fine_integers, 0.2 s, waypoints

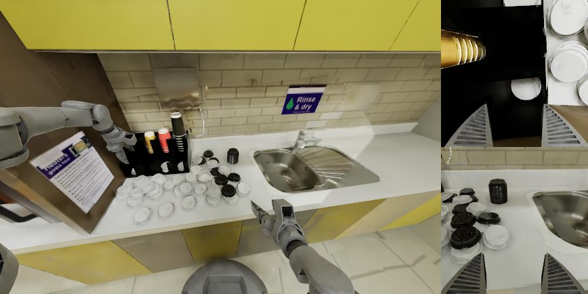R 376 -166 107, 85 4 -53, 5 -100 0, 88. L 662 584 148, 31 15 -94, -95 -2 -32, 79. Base. Camera 58 25 647, 81 0 -58, 0 -100 0
37650,-16567,10685,-27305,-648,-15137,8809,66201,58419,14792,-20270,19415,-1778,7939,0,0,0

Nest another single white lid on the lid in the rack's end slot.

37649,-16566,10682,-27305,-644,-15117,8900,65800,58140,14854,-20269,19469,-1724,7919,-13,14,5
